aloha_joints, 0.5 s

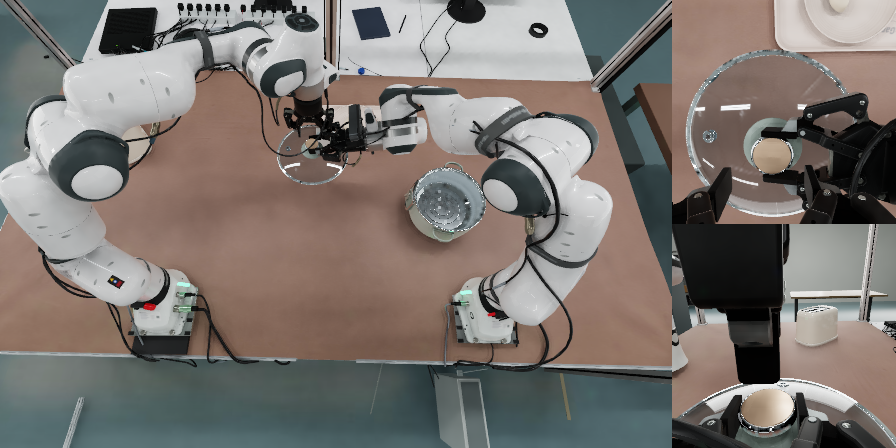R joints 44 24 -6 -116 114 121 -141, 443 54 240, -2 98 -21, 100 2 0, 48. L joints -29 20 -23 -93 7 110 -53, 443 56 296, -1 0 -100, 2 -100 0, 64. Camera -170 -21 1092, 37 -1 -93, 2 -100 2
[-0.499, 0.342, -0.395, -1.620, 0.128, 1.913, -0.924, 0.72, 0.774, 0.426, -0.101, -2.028, 1.984, 2.112, -2.467, 0.54]

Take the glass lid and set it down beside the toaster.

[-0.500, 0.364, -0.394, -1.660, 0.139, 1.973, -0.933, 0.73, 0.775, 0.416, -0.103, -2.040, 1.985, 2.109, -2.470, 0.09]
